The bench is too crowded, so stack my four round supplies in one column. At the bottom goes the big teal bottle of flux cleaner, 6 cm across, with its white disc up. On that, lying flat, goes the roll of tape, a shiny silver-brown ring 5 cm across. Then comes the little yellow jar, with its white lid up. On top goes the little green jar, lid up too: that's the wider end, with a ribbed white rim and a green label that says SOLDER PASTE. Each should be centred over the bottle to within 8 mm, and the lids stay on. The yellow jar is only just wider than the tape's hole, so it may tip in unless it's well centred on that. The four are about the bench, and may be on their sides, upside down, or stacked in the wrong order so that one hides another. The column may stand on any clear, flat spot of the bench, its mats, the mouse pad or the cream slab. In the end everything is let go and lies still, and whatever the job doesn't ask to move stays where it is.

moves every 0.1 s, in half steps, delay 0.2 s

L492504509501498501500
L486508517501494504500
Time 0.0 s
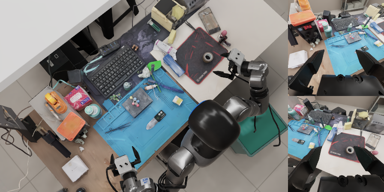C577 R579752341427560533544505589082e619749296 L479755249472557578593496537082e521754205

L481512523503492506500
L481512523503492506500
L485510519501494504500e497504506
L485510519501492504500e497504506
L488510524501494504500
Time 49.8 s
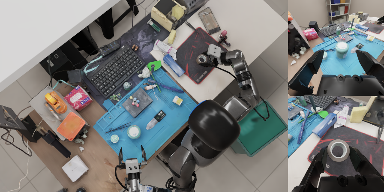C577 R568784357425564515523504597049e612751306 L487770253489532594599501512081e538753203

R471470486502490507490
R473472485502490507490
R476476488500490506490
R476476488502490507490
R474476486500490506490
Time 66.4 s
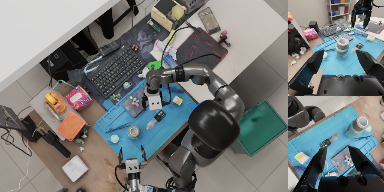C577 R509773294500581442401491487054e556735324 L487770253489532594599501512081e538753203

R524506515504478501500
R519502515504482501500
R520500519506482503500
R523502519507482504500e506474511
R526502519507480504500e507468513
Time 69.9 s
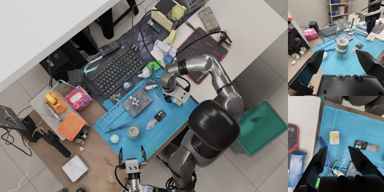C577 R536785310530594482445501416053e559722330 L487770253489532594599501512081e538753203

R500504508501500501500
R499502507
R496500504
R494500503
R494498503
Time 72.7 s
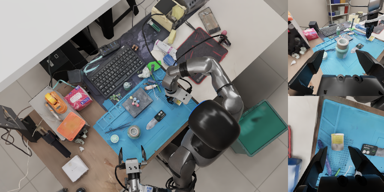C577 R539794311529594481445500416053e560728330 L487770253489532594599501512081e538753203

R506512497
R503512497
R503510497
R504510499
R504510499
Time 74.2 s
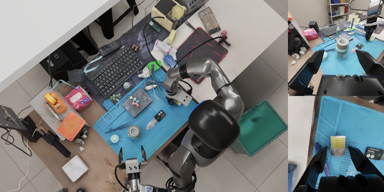C577 R540799310529594482445500416053e561731329 L487770253489532594599501512081e538753203

R503502500500498500460
R503502500500498500460
R501502499500498500466
R503502500500500500466
R501502499500500500466
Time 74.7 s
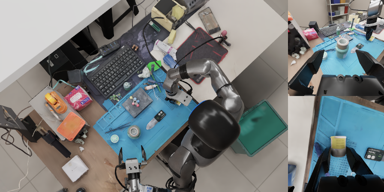C577 R541799310529594482446501416035e561731329 L487770253489532594599501512081e538753203

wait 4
R497482497500498506490
R493462493502494513490
R483448489503488525490
R471444484506484537490
R464446477506482542490
R454444470508480547490
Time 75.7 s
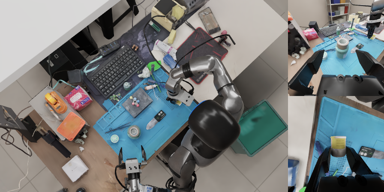C577 R540794309521597484449497414035e564727331 L487770253489532594599501512081e538753203

R444442463508480547490
R438440463508482547490
R433438457508482547490
R430438455508484547490
R441450463506486537490e481506493
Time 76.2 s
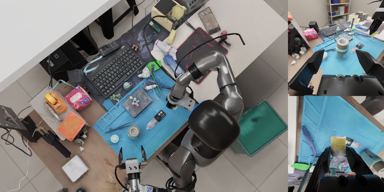C577 R530782301491599489464486408035e567722333 L487770253489532594599501512081e538753203

R456464474505492527490e486510495
R466472484505494521490
R469474486506494520490
R470476485505494518490
R471478486505494515490
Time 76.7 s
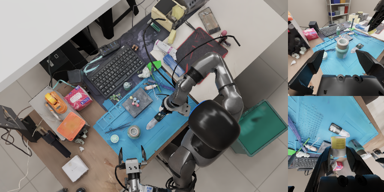C577 R521775294471595490475483405035e564723332 L487770253489532594599501512081e538753203

R471478486503494517490
R470478488505494518490
R467476485505494521490
R467476482505494521490
R467476482505494521490
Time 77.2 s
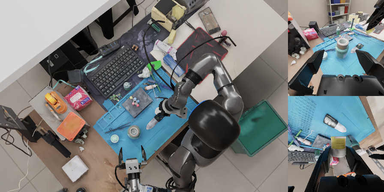C577 R516772290462592490481482403035e561723331 L487770253489532594599501512081e538753203

R473480488505496515490
R473480488505496515490
R470480485505494518490
R464478485505494521490
R464478485505494521490
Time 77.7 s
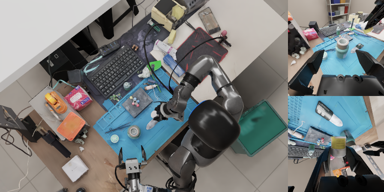C577 R512769287454588490487482402035e558724329 L487770253489532594599501512081e538753203

R464478485503494523490
R472482489503496517490
R472482489503496517490
R471484486505496518490
R467482482505494521490
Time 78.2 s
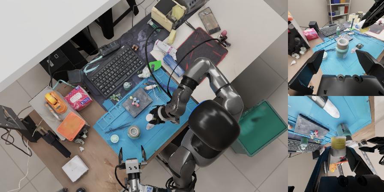C577 R506766283444582489495483402035e555725327 L487770253489532594599501512081e538753203

R466482484505494521490
R466482484505494521490
R464482485505494524490e487514488
R464484482505494524490e490516487
R466484484505494524490
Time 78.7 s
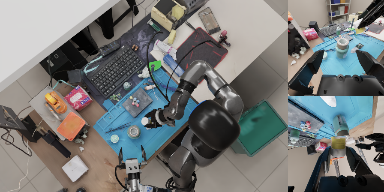C577 R500764278435575488501485401035e552726325 L487770253489532594599501512081e538753203

R467482485505494524490
R473486491503496520490
R476488488503494520490
R476488488503494520490
R477490489502494521490
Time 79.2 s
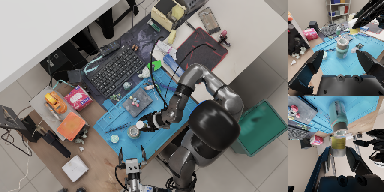C577 R495763275426565486508488401035e550729322 L487770253489532594599501512081e538753203

R479490490503494520490
R480490492502494518490
R483490492502496516490
R484490493503496517490
R486492492503496517490
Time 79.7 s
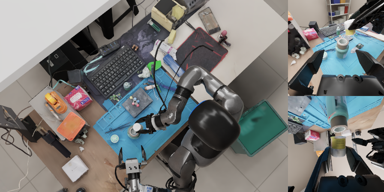C577 R491763272420557483515491401035e549731321 L487770253489532594599501512081e538753203

R486492492502494518490
R486492492502496518490
R487490493503496517490
R487490496503496517490
R489490495502494516490
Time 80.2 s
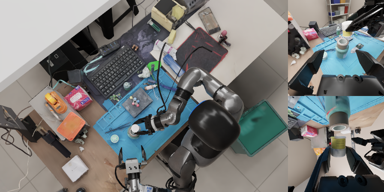C577 R489763271415549481519494402035e550733320 L487770253489532594599501512081e538753203

R490492496500498511490
R491492497500498511490
R493494496500498511490
R493496493502496513490
R491496497503496514490
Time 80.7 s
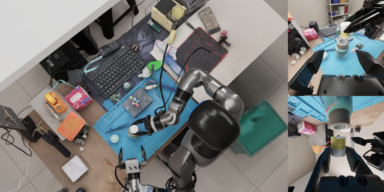C577 R488764270413544479521496402035e550735320 L487770253489532594599501512081e538753203

R491496495502496516490
R491496495502496516490
R491496497502496513490e491492497
R493492496502496510490e490486499
R496492496500498506490
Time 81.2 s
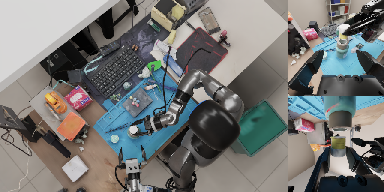C577 R487765270410538478524499403035e551737319 L487770253489532594599501512081e538753203

R499494496
R497492497
R497490497
R497492497
R499492499
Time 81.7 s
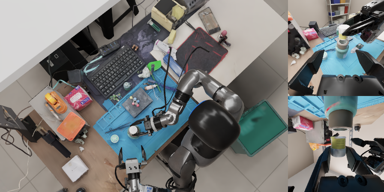C577 R487765269410536476525501403035e550735319 L487770253489532594599501512081e538753203

R499494499
R499496499
hold
hold
hold
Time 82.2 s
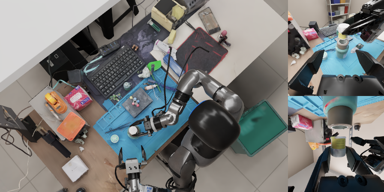C577 R487764269409535476526500403035e550735319 L487770253489532594599501512081e538753203

hold
R500504500
R500506500
R500508500
R503512500
R503514497e491492495
R503510497e490486496
R503512500
R504516501
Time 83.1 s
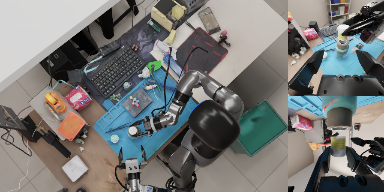C577 R486765268409534476526500403035e549735318 L487770253489532594599501512081e538753203

R501514501
R501514501
R503512500e491492495
R503510500e489488495
R501508501
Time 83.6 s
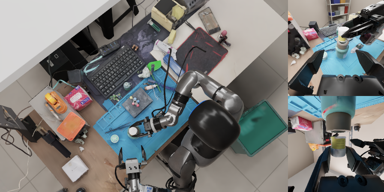C577 R487766268409534476526500403035e548734318 L487770253489532594599501512081e538753203

R503510503
R501508504
R501506504
R500504503
hold
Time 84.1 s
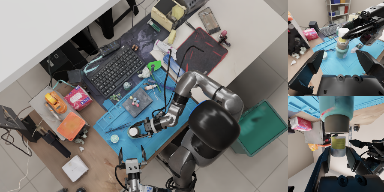C577 R487767268409534476526500403035e547733317 L487770253489532594599501512081e538753203

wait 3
R503502503
R504502504
R503504503
R501504499
hold
Re493494496
